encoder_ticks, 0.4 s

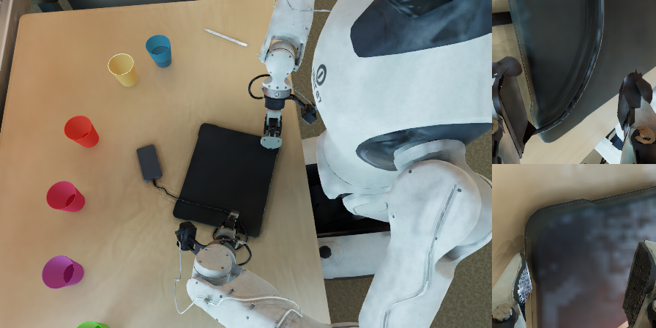R joints -73 -23 22 -127 -159 -30 -12, 174 -89 35, 10 60 -79, 14 78 61, 65. L joints 43 -41 -20 -87 -11 -3 -61, 311 149 40, -20 -60 -78, -25 -73 63, 60. Camera 291 335 993, -3 -35 -94, -100 10 0
1222,1786,2301,602,235,1707,1910,65,2543,1582,1815,1058,1918,2018,1354,60

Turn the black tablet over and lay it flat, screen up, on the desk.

1294,1704,2264,573,233,1498,1921,70,2543,1581,1815,1056,1917,2018,1353,58
